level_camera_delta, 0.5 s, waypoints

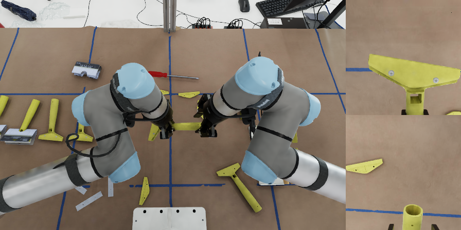R 98 609 207, -27 96 0, 4 1 -100, 53. L 7 635 206, 28 96 -1, 0 1 100, 23. Camera 779, 2 93 37, 100 -2 0

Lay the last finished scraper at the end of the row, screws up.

R647456425517423488489 L500500500500500500477
